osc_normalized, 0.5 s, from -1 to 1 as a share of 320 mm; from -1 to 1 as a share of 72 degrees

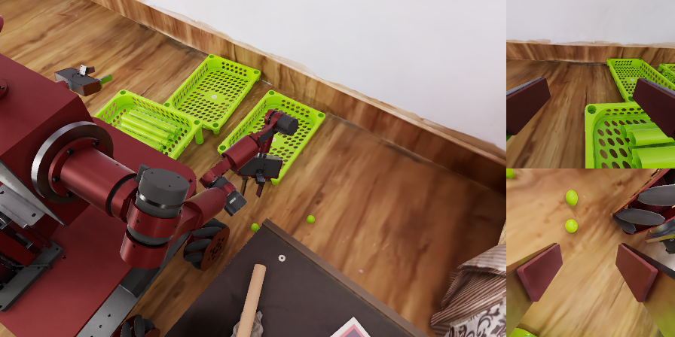R 396 -349 130, -59 -7 -80, -62 67 39, 58. L 475 429 271, 94 1 -33, 2 -100 1, 92. Camera -158 -702 1229, 48 30 -82, 53 -85 0

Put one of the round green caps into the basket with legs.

[-0.100, -0.143, -0.123, -0.330, 0.017, -0.335, -0.24, 0.000, 0.000, 0.000, 0.000, 0.000, 0.000, -0.99]
